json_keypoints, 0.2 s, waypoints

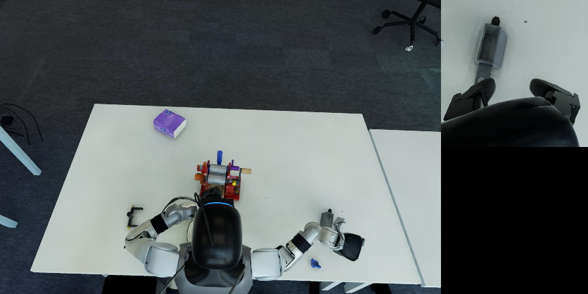R 142 -470 56, 47 -17 -87, -15 -98 11, 46, tips -16 56 131, -17 110 128, -50 43 60. L 272 5 65, 67 -7 -74, -9 -100 1, 63, tips 12 45 126, 13 119 134, 45 40 55. Camera -152 3 1053, 56 -1 -83, 2 -100 3
{"right": {"points": [85.2, -449.7, 159.9, 146.6, -437.6, 52.4, 136.5, -502.2, 59.4], "thumb": [-15.8, 55.7, 130.8], "index": [-17.2, 110.4, 128.0], "middle": [-49.8, 42.9, 59.8]}, "left": {"points": [190.9, 13.4, 153.0, 267.9, -36.2, 65.2, 275.7, 46.1, 64.5], "thumb": [12.4, 45.4, 126.0], "index": [13.3, 118.9, 133.7], "middle": [45.0, 39.8, 54.7]}}

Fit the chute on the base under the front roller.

{"right": {"points": [85.6, -449.8, 160.3, 147.7, -435.1, 52.7, 136.6, -504.7, 60.1], "thumb": [-15.7, 56.7, 130.8], "index": [-16.8, 109.0, 127.9], "middle": [-49.7, 42.9, 59.6]}, "left": {"points": [196.5, 13.6, 156.7, 268.2, -13.6, 62.5, 271.8, 24.9, 62.0], "thumb": [12.6, 44.9, 126.0], "index": [13.4, 119.5, 133.7]}}
